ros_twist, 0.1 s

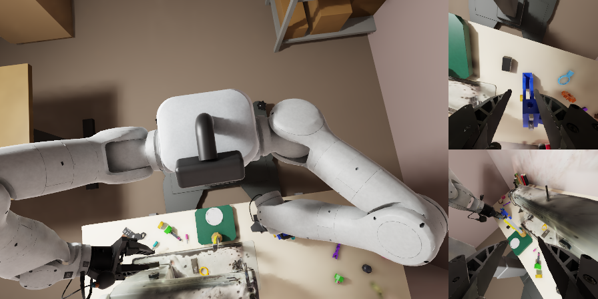R 280 -226 261, 25 76 -60, 72 -56 -41, 60. L 259 169 74, 27 9 -96, -25 97 2, 47. Camera 113 18 1047, -16 2 -99, 14 99 0

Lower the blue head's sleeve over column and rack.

right_twist: {linear: {x: 0.000, y: 0.000, z: 0.000}, angular: {x: 0.00, y: 0.00, z: 0.00}}
right_gripper: {position: 0.060}
left_twist: {linear: {x: 0.020, y: 0.036, z: -0.036}, angular: {x: -0.03, y: -0.01, z: 0.05}}
left_gripper: {position: 0.048}
